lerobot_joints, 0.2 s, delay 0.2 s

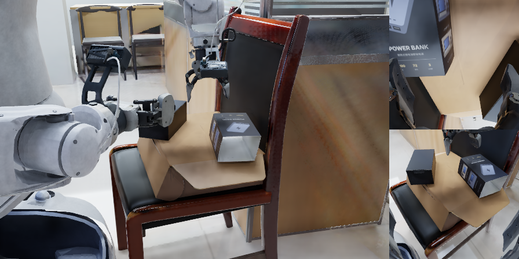R joints -111 -48 72 -114 -69 -35 -8, 314 -46 315, 43 90 -3, 90 -43 0, 126. L joints -7 -62 53 -76 27 -36 -12, 467 226 227, 4 -19 -98, -100 3 -4, 102. Camera 369 -723 532, 6 92 -38, 100 -7 -1
{"right_j1.pos": -111.3, "right_j2.pos": -48.3, "right_j3.pos": 72.1, "right_j4.pos": -113.6, "right_j5.pos": -68.8, "right_j6.pos": -34.8, "right_j7.pos": -7.8, "right_grip.pos": 99, "left_j1.pos": -7.3, "left_j2.pos": -62.0, "left_j3.pos": 53.3, "left_j4.pos": -75.6, "left_j5.pos": 27.5, "left_j6.pos": -36.0, "left_j7.pos": -12.1, "left_grip.pos": 81}

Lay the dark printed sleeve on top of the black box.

{"right_j1.pos": -111.3, "right_j2.pos": -48.3, "right_j3.pos": 72.1, "right_j4.pos": -113.6, "right_j5.pos": -68.8, "right_j6.pos": -34.8, "right_j7.pos": -7.8, "right_grip.pos": 100, "left_j1.pos": -3.4, "left_j2.pos": -67.6, "left_j3.pos": 50.7, "left_j4.pos": -65.0, "left_j5.pos": 23.8, "left_j6.pos": -38.4, "left_j7.pos": -11.5, "left_grip.pos": 100}
